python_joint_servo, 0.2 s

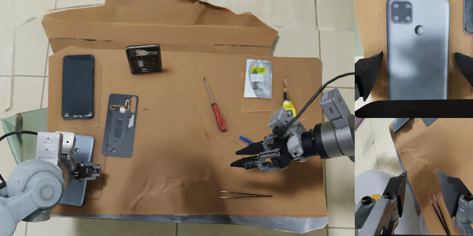R joints -33 23 -15 103 63 -40 -47, 362 -120 143, 0 82 -57, 72 -40 -57, 36. L joints 15 -25 48 -114 -107 31 -48, 408 238 7, 34 -6 -94, -18 -98 0, 85. Camera 121 22 1224, 30 -2 -95, -7 -100 0
right.servo_j([-0.584, 0.398, -0.270, 1.792, 1.099, -0.705, -0.821])
right.gripper.move(0.036)
left.servo_j([0.263, -0.437, 0.838, -1.986, -1.860, 0.544, -0.841])
left.gripper.move(0.085)

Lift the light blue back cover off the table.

left.servo_j([0.264, -0.435, 0.837, -1.990, -1.862, 0.542, -0.845])
left.gripper.move(0.058)
